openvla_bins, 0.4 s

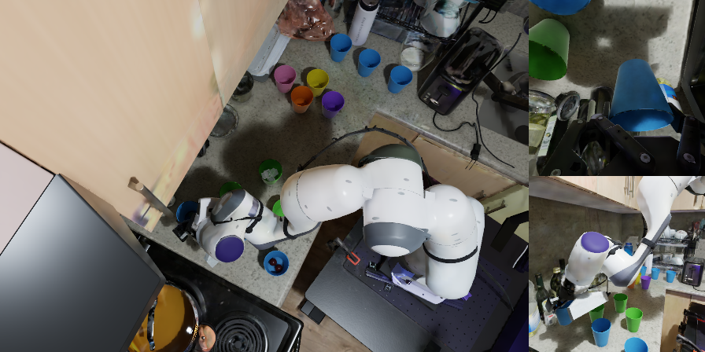R -226 114 1292, -42 -16 89, -72 65 -23, 78. Camera 1424, 0 -28 -96

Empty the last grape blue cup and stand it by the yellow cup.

127 128 130 128 128 129 112
